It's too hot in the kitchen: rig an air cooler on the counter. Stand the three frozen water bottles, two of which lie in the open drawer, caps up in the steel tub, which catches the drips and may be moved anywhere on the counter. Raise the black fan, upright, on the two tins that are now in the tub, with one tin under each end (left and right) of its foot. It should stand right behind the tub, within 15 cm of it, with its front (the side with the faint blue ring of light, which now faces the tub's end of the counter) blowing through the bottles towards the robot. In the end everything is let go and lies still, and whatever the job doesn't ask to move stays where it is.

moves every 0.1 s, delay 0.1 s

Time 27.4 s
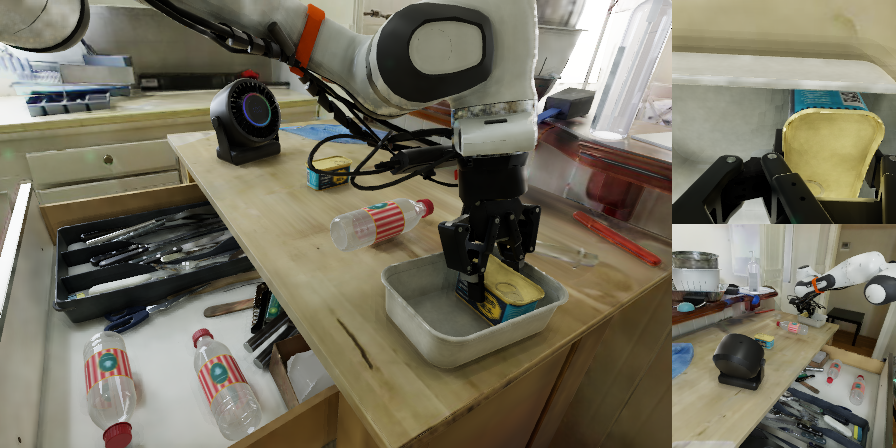C528 R549570345514595472589500545054e422491349

R498487499
R498476499
R498453500
R498434500499499501490
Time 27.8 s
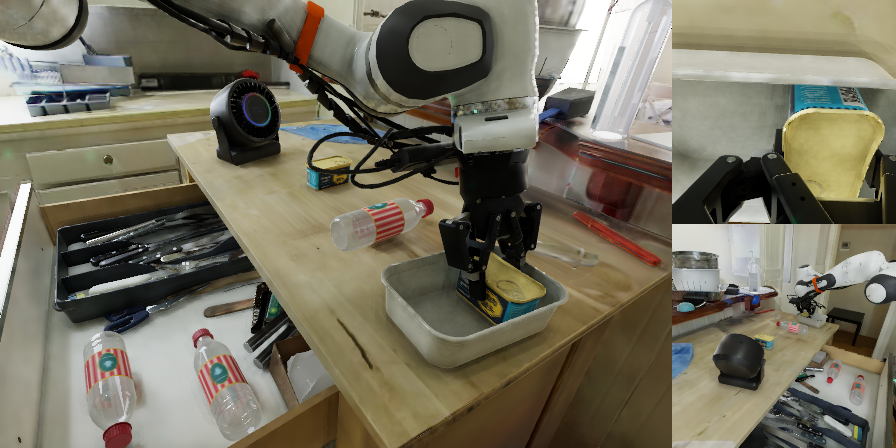C528 R549569345514595472589500545054e422489349

R496430502499491502490
R497435505499483502490
R495449509499477503490
R492462513499475504490
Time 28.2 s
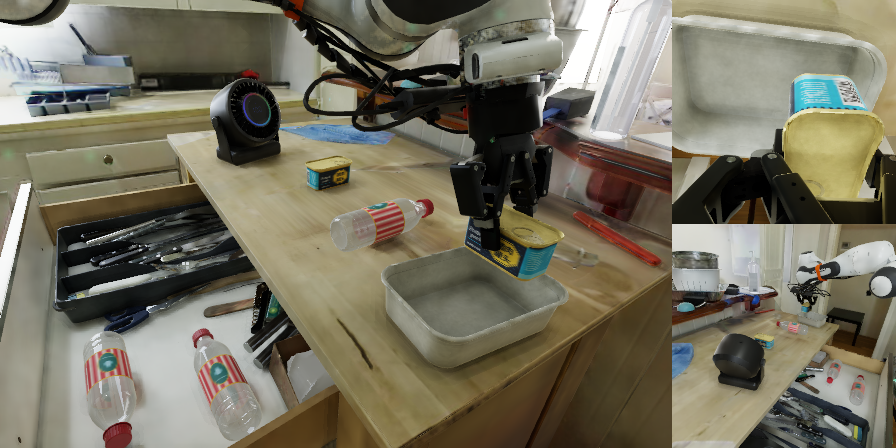C528 R550551346517595475584499554054e419484348

R489471518499474504490
R486476521499473504490
R484478526499472503490
R483478530500472502490
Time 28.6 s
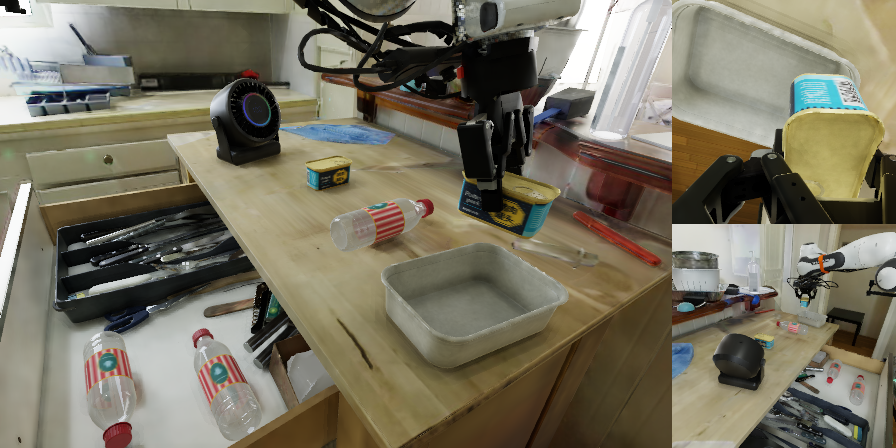C528 R548543353520596481566501575054e416479347

R481480535500474502490
R479482538499475501490
R482486532499480501490
R482489533499482501490
